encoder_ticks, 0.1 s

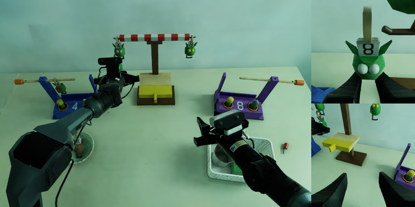R joints 25 70 -29 13 -12 -12, 331 -166 218, 87 33 -38, 35 -93 0, 53. L joints -24 123 -90 74 24 -87, 570 142 163, 86 6 -51, 6 -100 -1, 23. Camera 16 -12 766, 56 1 -83, 0 -100 -2
2330,2849,1714,2193,1909,1917,53,1780,3443,1023,2889,2325,1054,23

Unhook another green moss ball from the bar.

2330,2849,1714,2193,1909,1917,54,1780,3438,1030,2902,2322,1045,15
